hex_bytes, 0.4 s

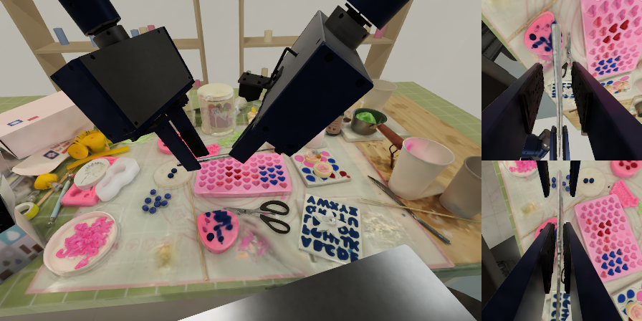R 1 189 232, -50 85 13, 25 0 97, 7. L -75 218 252, 41 91 -10, 25 0 97, 25. Base. Head -16 42. Camera 385, -1 67 74, 100 1 0

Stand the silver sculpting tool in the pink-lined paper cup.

800800800800800800FFF8078107337FE7F57ECB2C800800800800800
